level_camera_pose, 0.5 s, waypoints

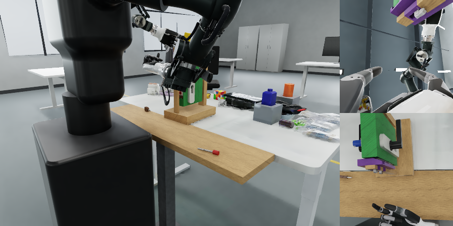R -31 23 887, 4 -70 71, -55 58 60, 44, tips -3 103 205, -4 168 213, -13 120 143, -34 125 145, -52 130 146. L 82 -27 1174, 89 21 -41, 36 23 90, 10, tips 11 121 204, 12 152 207, 20 120 144, 41 126 145, 59 131 145. Camera 348, 0 30 95, 100 1 0
R492506472504430571445558560044t500500500i500500500m500500500r500500500l500500500 L521493544589521459536523590010t500500500i500500500m500500500r500500500l500500500

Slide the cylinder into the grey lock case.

R491505472509431571442555561051t500501500i500499500 L520482535586504449551508586000
